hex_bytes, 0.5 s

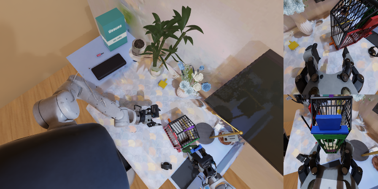R 293 855 -5, -42 34 84, 89 0 45, 68. L 108 848 177, 89 45 9, 9 3 -100, 76. Camera 1020, 0 93 36, 100 0 0

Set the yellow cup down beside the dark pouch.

8058067FF7FD8077FC9247245C28ED99C7A46BC5E2
